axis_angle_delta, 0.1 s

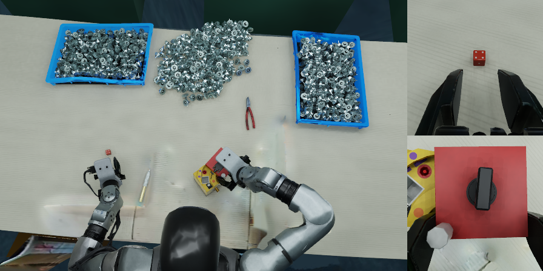R 281 -74 111, 33 38 -86, 77 -64 1, 72. L 296 313 33, 82 30 -50, 33 -94 -1, 34. Camera 42 -8 1158, 31 1 -95, 7 -100 1

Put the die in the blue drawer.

right position: 0.0 0.0 0.0; gripper: 3.1
left position: 1.2 0.5 -0.5; rotation: -0.74 0.67 0.03 1.2; gripper: 3.5
